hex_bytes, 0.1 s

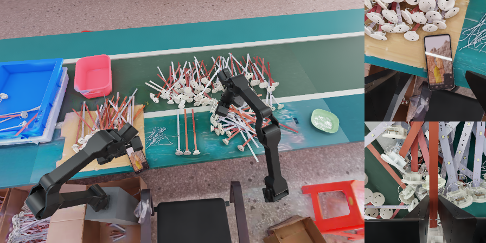R 217 876 611, -6 98 18, -37 15 -91, 7. L -271 818 317, -10 96 27, 92 -2 38, 85. Camera 976, -1 87 50, 100 1 0

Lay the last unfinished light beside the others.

7D97E77B28DD87081EFFF800800800800800800001
